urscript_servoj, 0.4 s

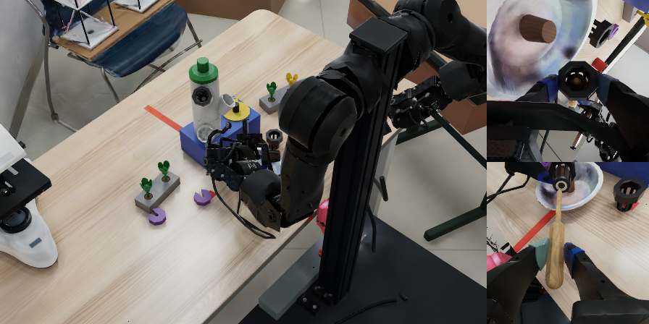R joints -31 45 -26 87 23 22 27, 139 -107 75, 52 70 -49, 68 -69 -26, 16. L joints -10 -8 15 72 -73 25 65, 235 -13 72, 7 -78 -62, 50 -51 70, 40. Camera -372 735 1126, 45 -50 -74, -74 -67 0
servoj([-0.5386, 0.7812, -0.4503, 1.5125, 0.4014, 0.3813, 0.4630]) # right
rq_move(213) # right
servoj([-0.1793, -0.1327, 0.2587, 1.2503, -1.2668, 0.4419, 1.1372]) # left
rq_move(154) # left

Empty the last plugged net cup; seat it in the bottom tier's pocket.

servoj([-0.5036, 0.7568, -0.4569, 1.5261, 0.4118, 0.3767, 0.4099]) # right
rq_move(255) # right
rq_move(255) # left
